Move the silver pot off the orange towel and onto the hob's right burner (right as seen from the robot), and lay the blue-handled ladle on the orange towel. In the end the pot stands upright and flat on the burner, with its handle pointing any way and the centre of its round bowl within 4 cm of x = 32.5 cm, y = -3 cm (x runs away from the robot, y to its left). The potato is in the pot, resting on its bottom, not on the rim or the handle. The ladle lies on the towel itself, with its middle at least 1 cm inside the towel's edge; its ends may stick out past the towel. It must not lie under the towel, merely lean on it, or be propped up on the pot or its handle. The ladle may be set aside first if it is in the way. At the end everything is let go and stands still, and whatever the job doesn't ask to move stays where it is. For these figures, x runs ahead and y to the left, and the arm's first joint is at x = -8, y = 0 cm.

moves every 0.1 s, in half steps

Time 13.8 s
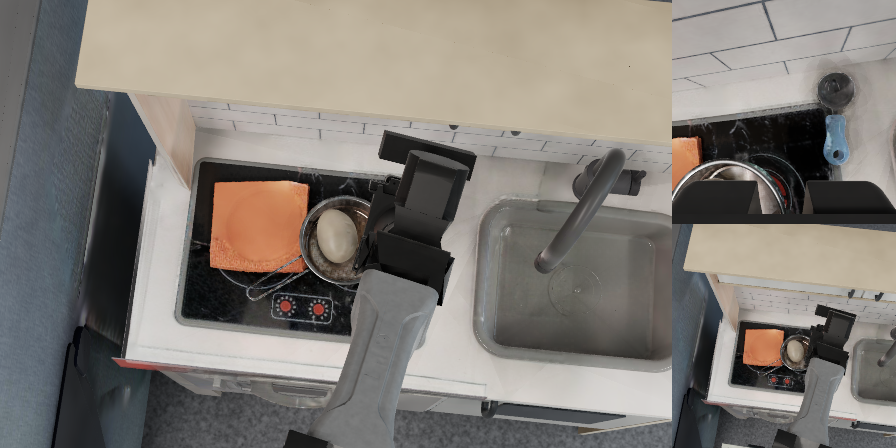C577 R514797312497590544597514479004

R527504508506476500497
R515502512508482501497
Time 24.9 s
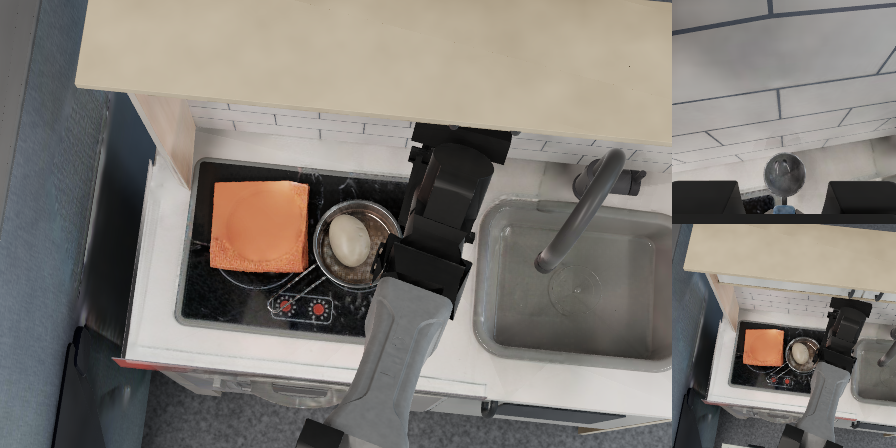C577 R528792327519570569596501473015

R425488485
R408492476
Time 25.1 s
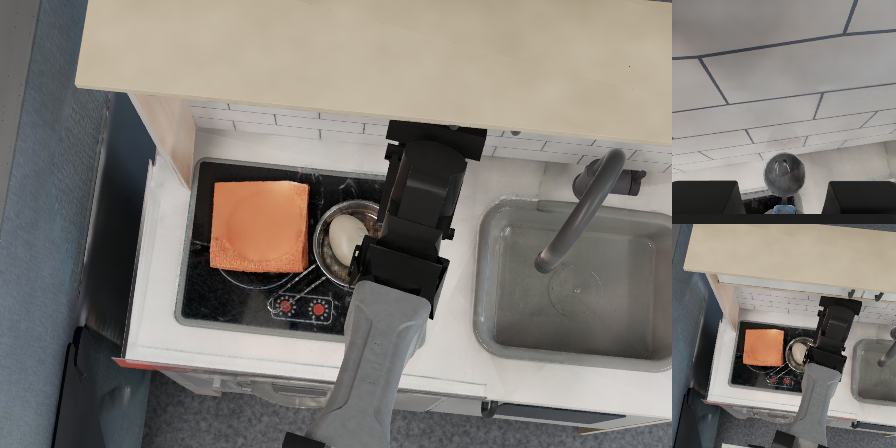C577 R521789328518569570597500475015

R424502474497504503490
R432514470495508502490
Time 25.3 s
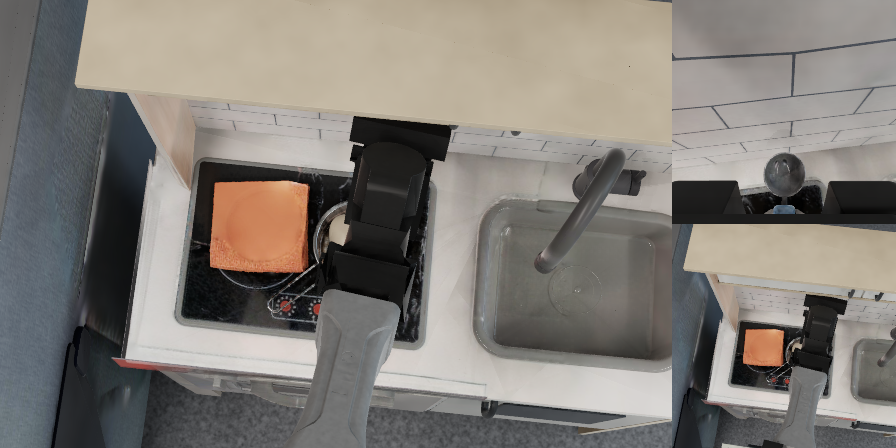C577 R514788327516569571597501477015

R433520469493510502490
R430522465493510502490
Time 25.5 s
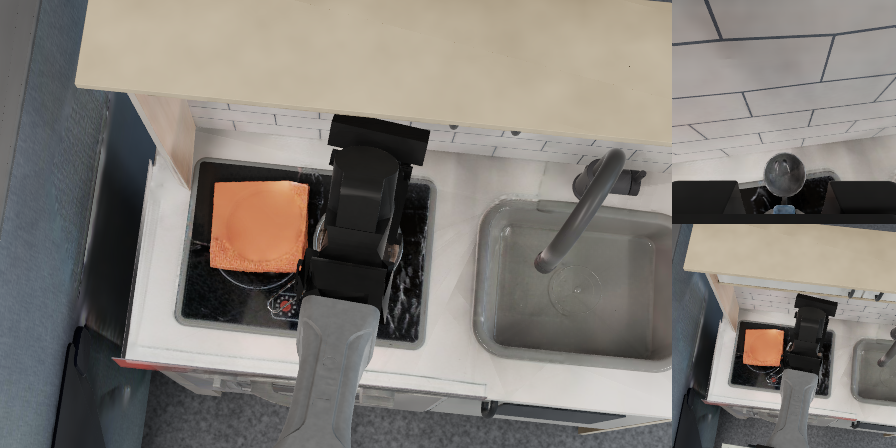C577 R508788326517569570597500476015

R420516468495508502490
R421514466497508503490
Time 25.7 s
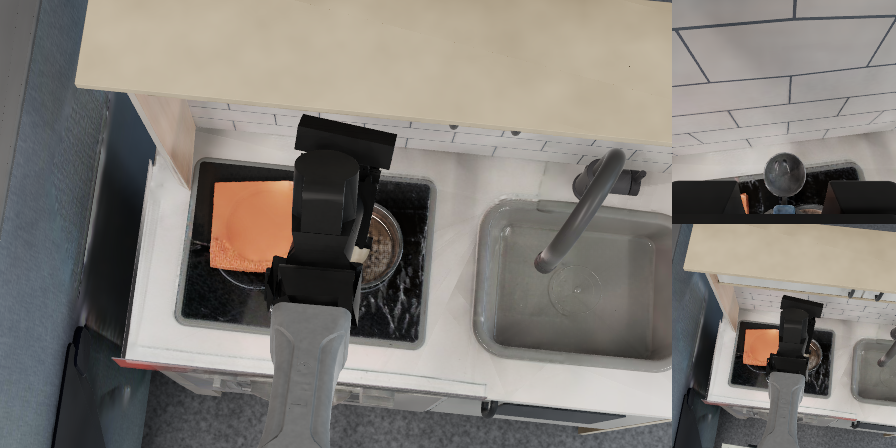C577 R500788325516569570597501477015

R427514466495510502490
R430526465495510502490
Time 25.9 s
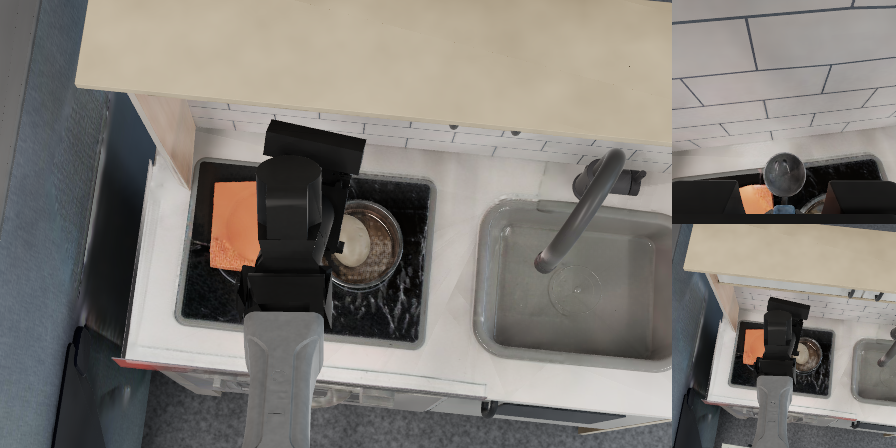C577 R493788324516569571597501477015

R430536465494510500490
R440542465494510500490
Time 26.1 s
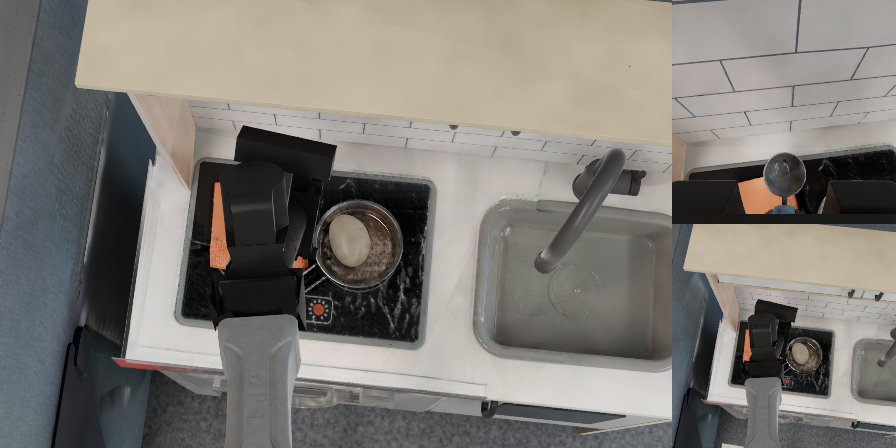C577 R488789322516569570597501477015

R451544471496510500490
R465544479497512501490
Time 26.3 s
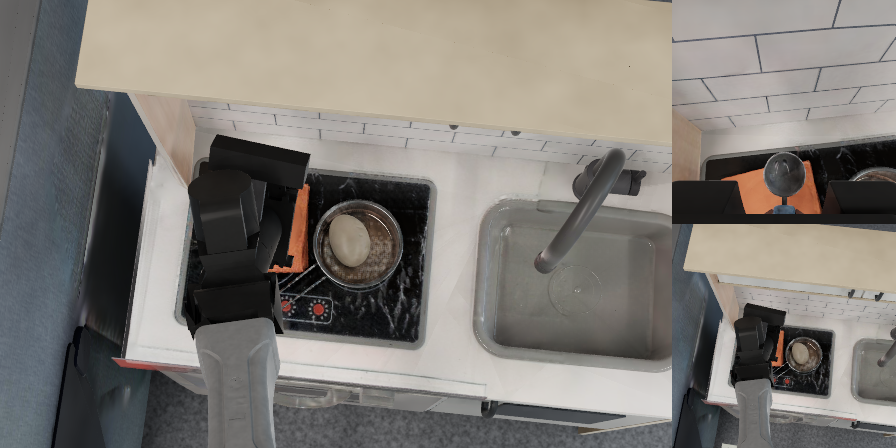C577 R481791320516570570597501477015

R477546483498512499490
R480548484498510499490
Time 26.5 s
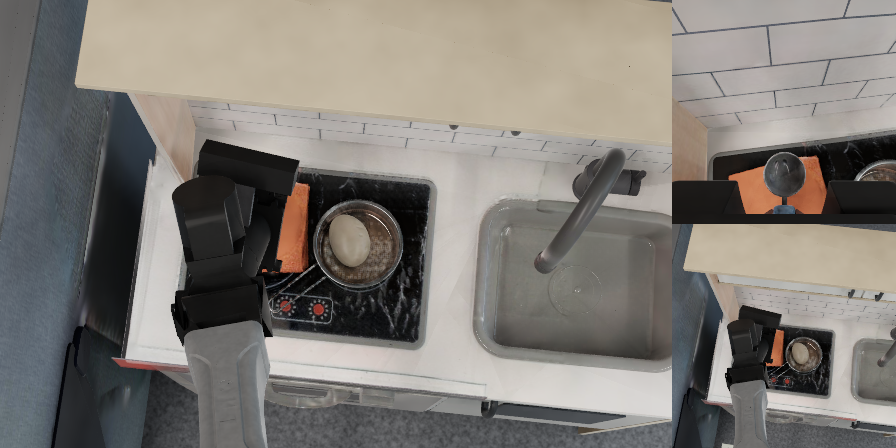C577 R478792320517569570597501476015

R490546488496508499490
R499552487494506500490
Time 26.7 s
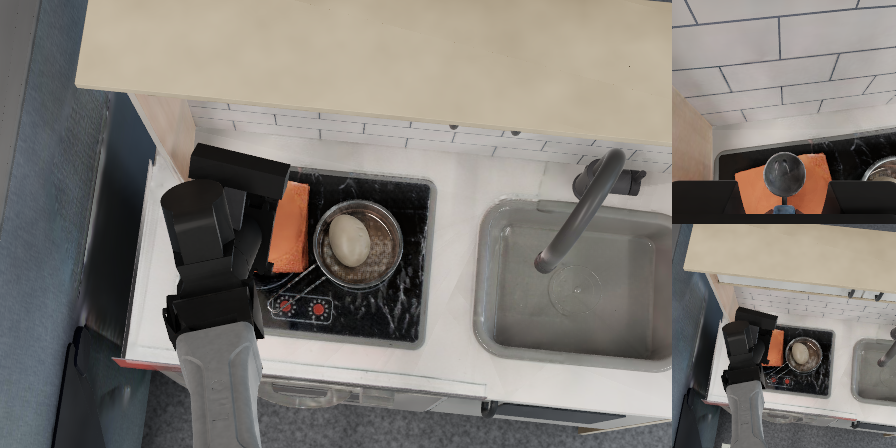C577 R477793320517569571597501475015

R507552488494506500490
R509556488494506500490
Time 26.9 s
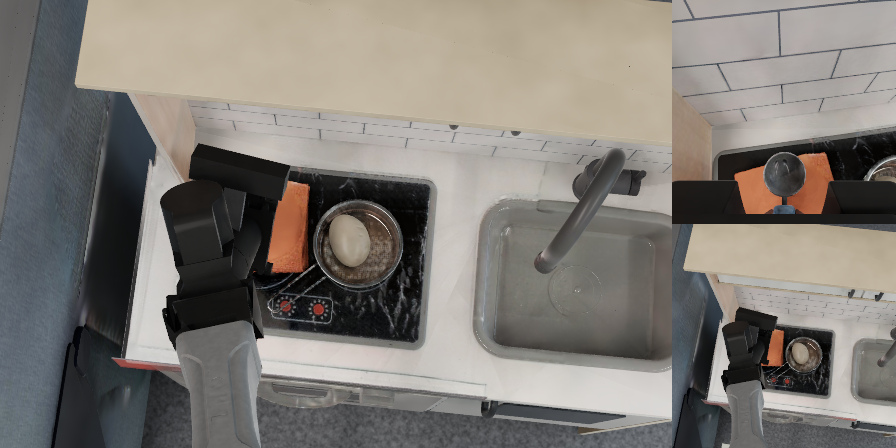C577 R476794320517569571597502475015

R507556486494506500490
R507552488494504500490
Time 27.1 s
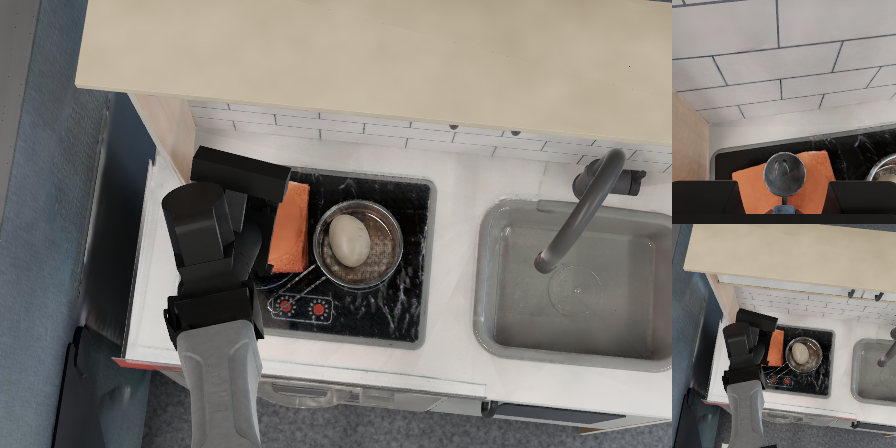C577 R477796320518569570597502474015

R507550488494504498490
R507548488494504498490
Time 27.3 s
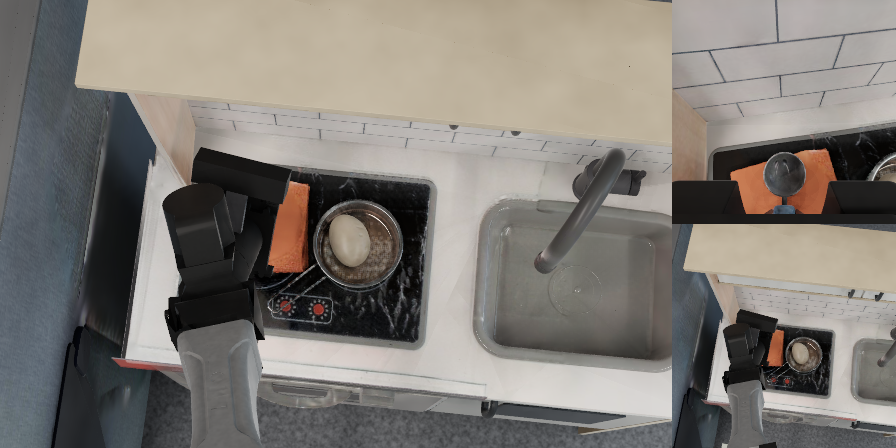C577 R477797320518569570597502474015

R507544488494504498490
R507540486494504500490
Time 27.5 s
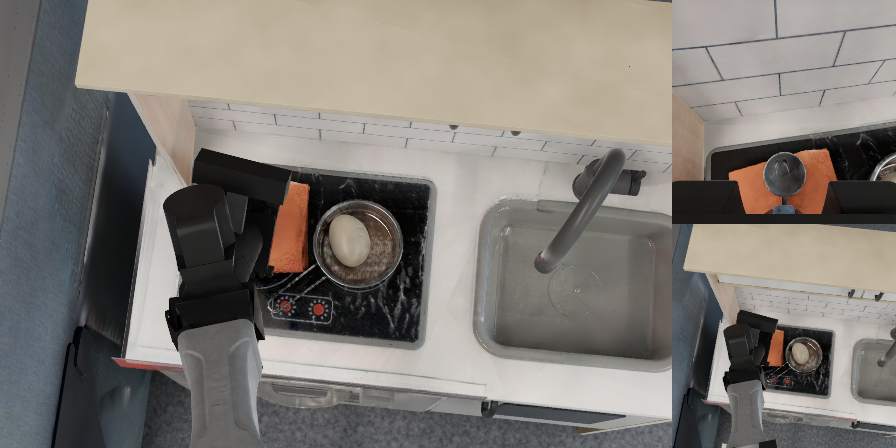C577 R477798320518569570597501474015

R506536485494504500490
R506536485494504500490
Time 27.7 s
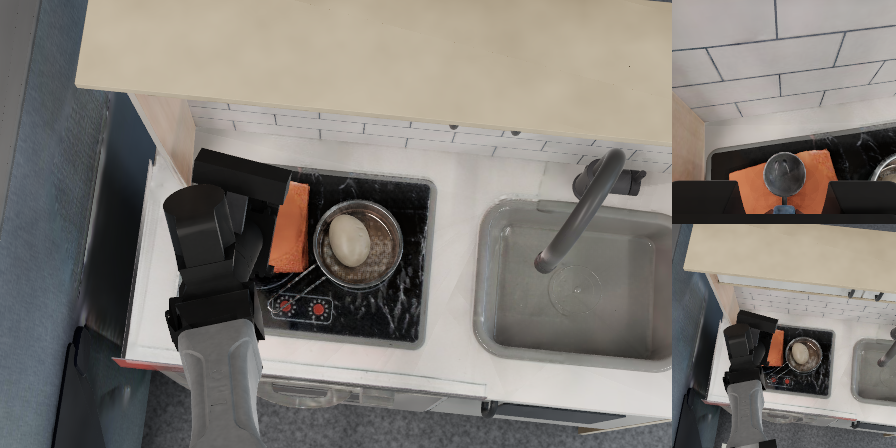C577 R477798320518568571597502474015

R506536483492504499490
R506536483492502499490
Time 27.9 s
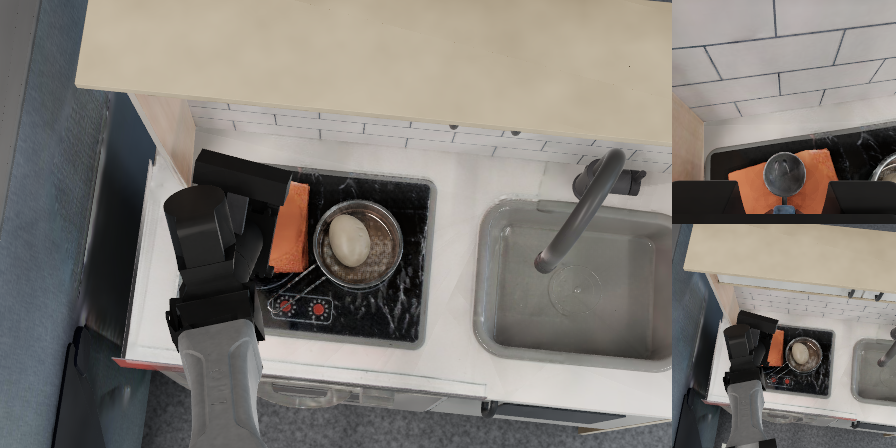C577 R477799320518569570596502473015

R506532485492502499490
R506520489
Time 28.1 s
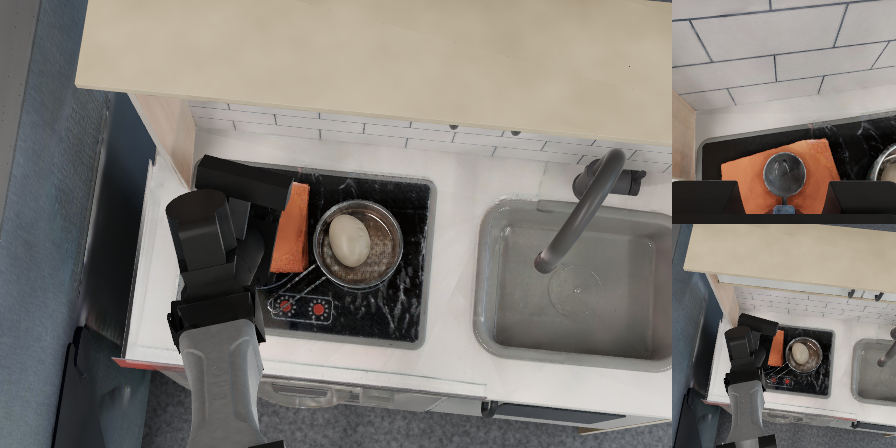C577 R477802318519570569596501473015

R503506499
R501506496
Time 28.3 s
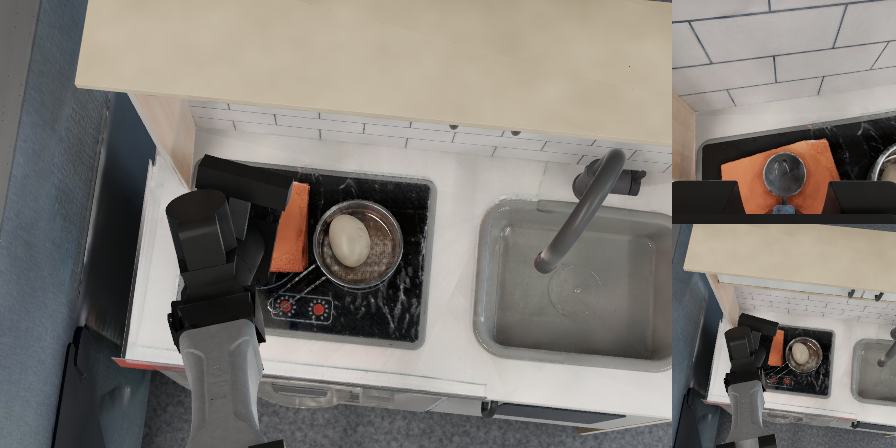C577 R477802319519570569596501473015

R501506496
R501506496
R501506496
R500506496
R500504496
R500504496
R500504496
R500504496
R501504496
R501504496
R500504496
R500504496
R500504496
R501504496
R500504496
R500504496
R500502496498500499518
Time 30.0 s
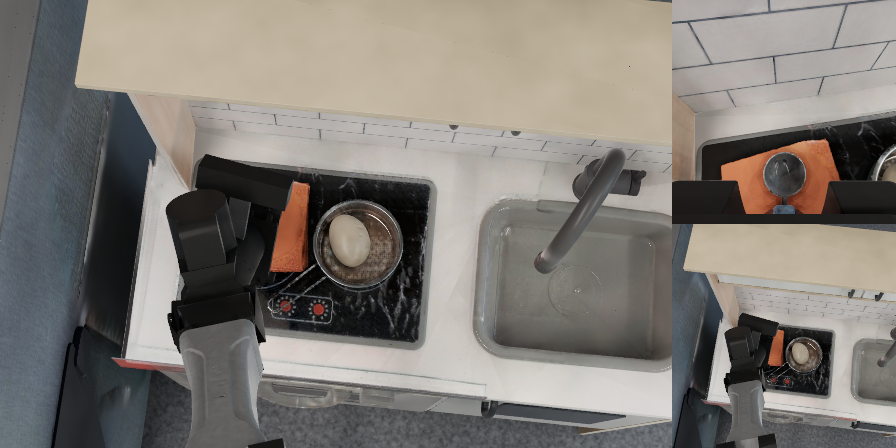C577 R477802319519570569596501473015

R501500496498500499518
R501474496498500499517
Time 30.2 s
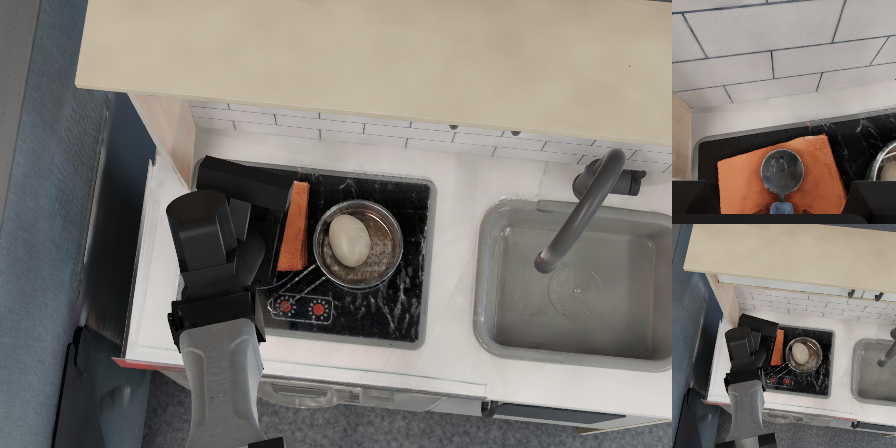C577 R477803318519571568596500473032

R499442502
R494412487502500501510
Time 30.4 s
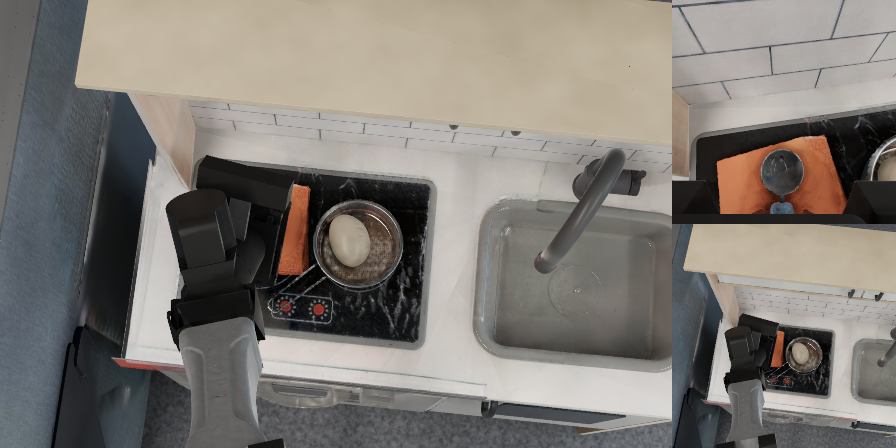C577 R478802316520573565596498473034

R489382477506500502511
R486384486514500503538
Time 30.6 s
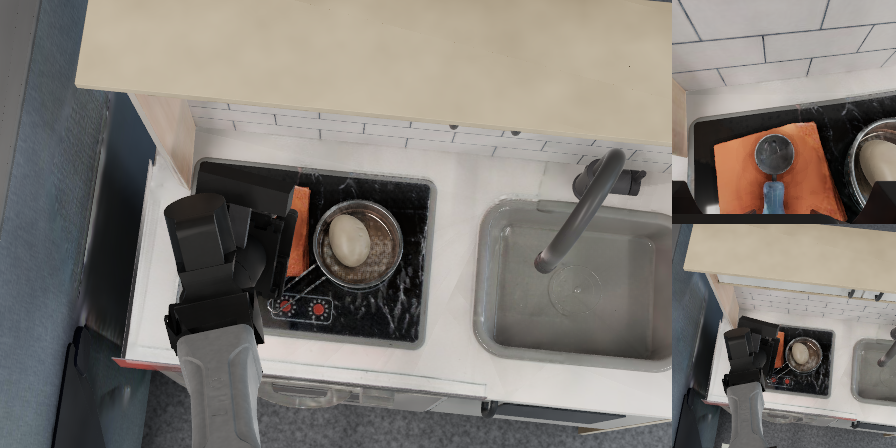C577 R478798312520576562596496473049

R484400503520500503531
R486428510520502503519
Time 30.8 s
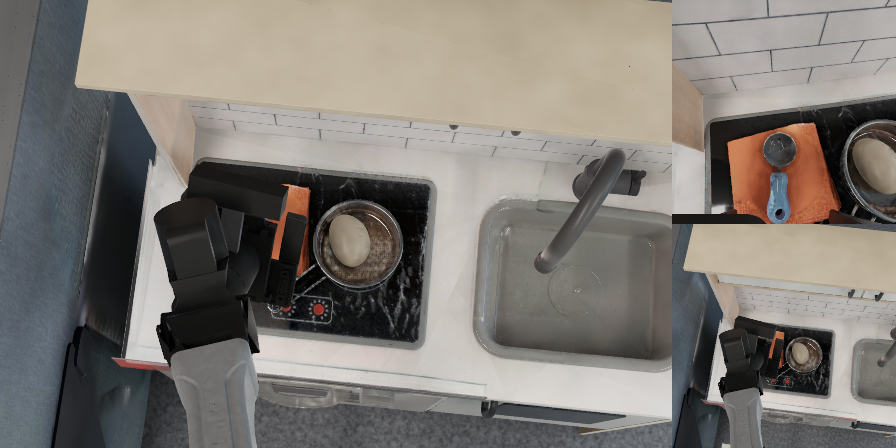C577 R477793310519575563596497474075

R490444509516502502500
R491446507516504502500
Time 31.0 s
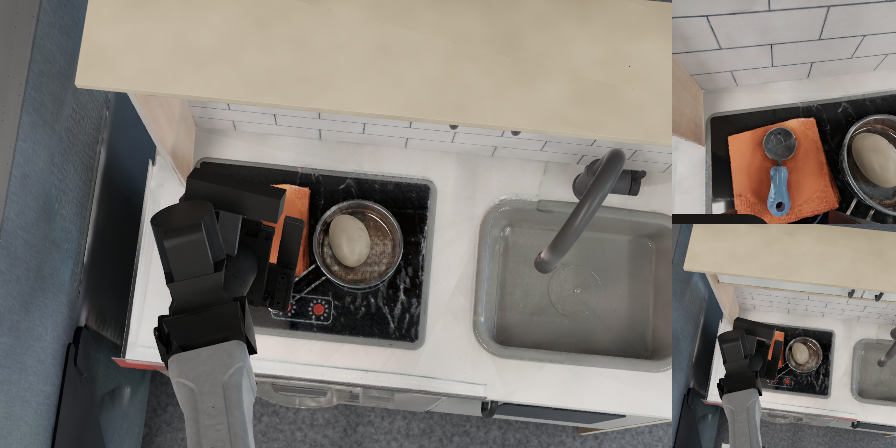C577 R476793309519576562596497474075

R492442510520502503500
R494442517520504503500
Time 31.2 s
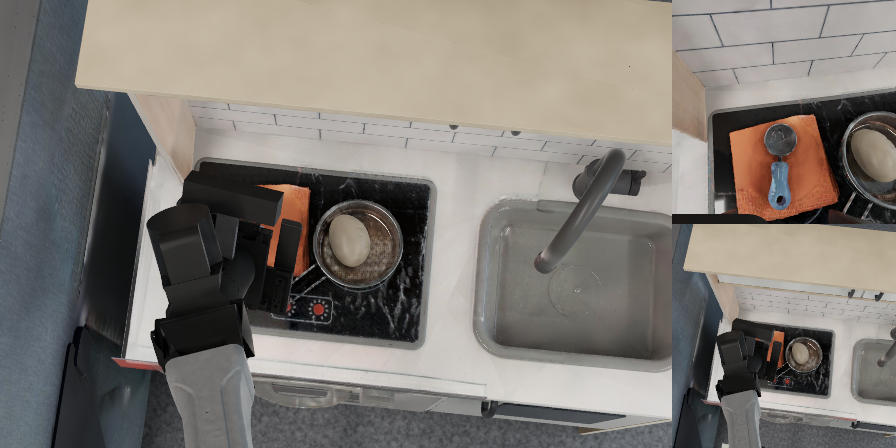C577 R476792308519576562596497474074

R495448519520504503500
R496452522520504503500
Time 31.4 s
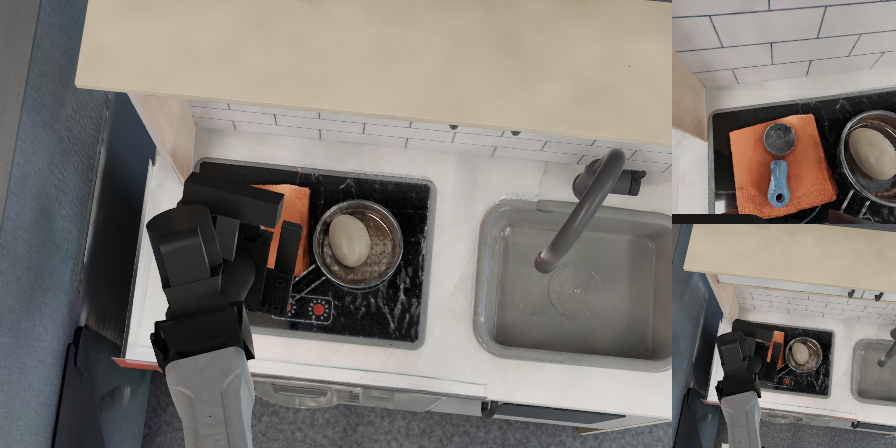C577 R476792308520576562596497474074

R495452524520502503500
R495452524520502503500
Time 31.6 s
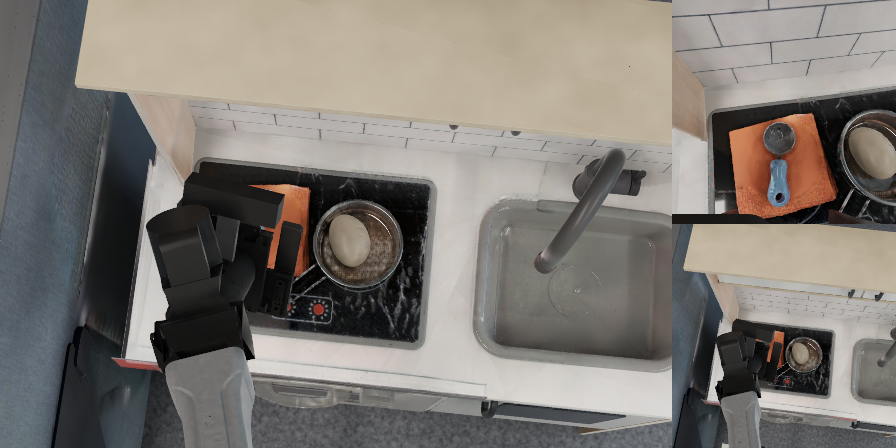C577 R476792308520576562596497473074

R495452524520502503500
R495456524520502503500
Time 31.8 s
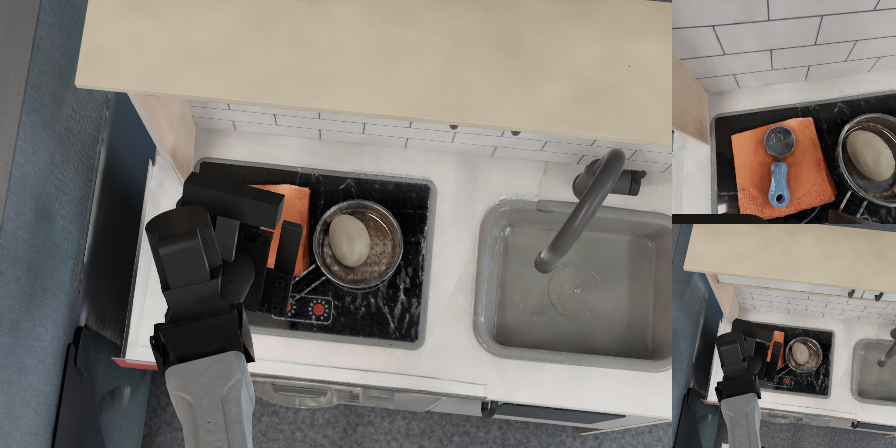C577 R476789308519574564596498473074

R496466522516502502500
R496482518510500502500
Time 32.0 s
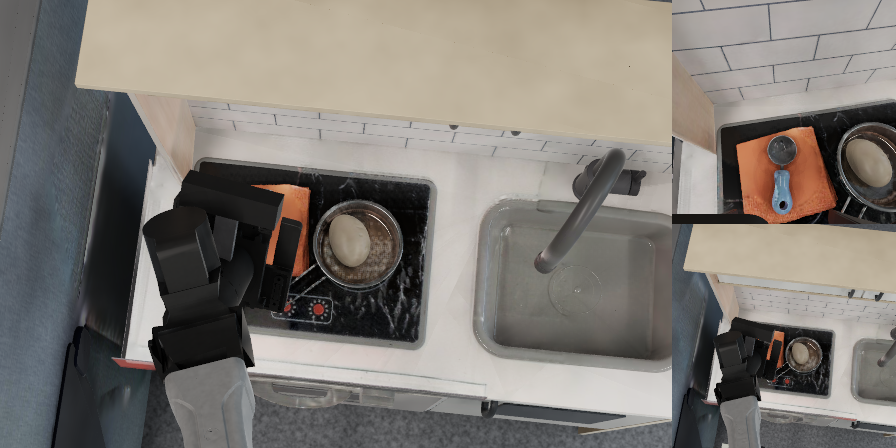C577 R476787309519572567596500472074

R496492511
R498496506
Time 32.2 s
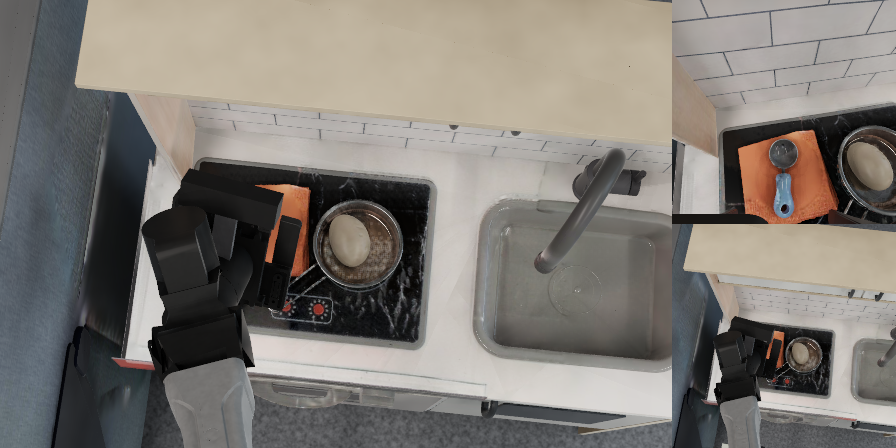C577 R476786310519571568596500472074

R499498504
hold
